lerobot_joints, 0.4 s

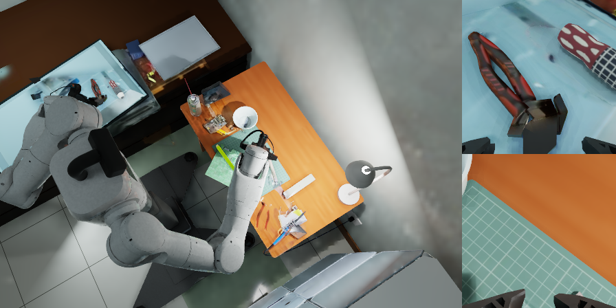R joints -47 -56 35 -90 63 59 -12, 515 -64 93, 42 33 -85, 60 -80 -1, 18. L joints 160 -104 -144 -132 -47 38 -1, 12 502 90, 39 46 -80, 77 -64 0, 46. Camera 193 -372 1393, 15 26 -95, 86 -51 0
{"right_j1.pos": -47.0, "right_j2.pos": -56.4, "right_j3.pos": 34.7, "right_j4.pos": -90.0, "right_j5.pos": 62.7, "right_j6.pos": 58.7, "right_j7.pos": -11.6, "right_grip.pos": 23, "left_j1.pos": 159.9, "left_j2.pos": -104.2, "left_j3.pos": -144.3, "left_j4.pos": -131.7, "left_j5.pos": -47.3, "left_j6.pos": 37.6, "left_j7.pos": -1.1, "left_grip.pos": 58}

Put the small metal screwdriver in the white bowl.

{"right_j1.pos": -50.9, "right_j2.pos": -42.6, "right_j3.pos": 37.5, "right_j4.pos": -93.3, "right_j5.pos": 65.5, "right_j6.pos": 56.1, "right_j7.pos": -8.6, "right_grip.pos": 22, "left_j1.pos": 159.9, "left_j2.pos": -104.2, "left_j3.pos": -144.3, "left_j4.pos": -131.7, "left_j5.pos": -47.3, "left_j6.pos": 37.6, "left_j7.pos": -1.1, "left_grip.pos": 58}
